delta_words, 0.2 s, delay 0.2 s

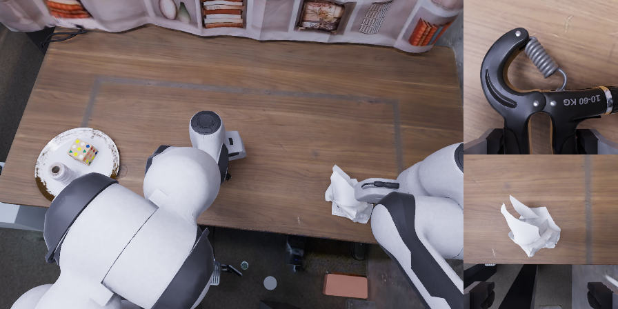R 365 758 169, -1 100 1, 99 1 -11, 77. L -59 976 338, 0 100 0, 98 0 21, 55. Camera 1020, 0 94 35, 100 0 0

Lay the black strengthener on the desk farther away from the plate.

R left 2 down 1 tipaway 0 open 1 L right 39 up 1 near 21 tipaway 0 close 4
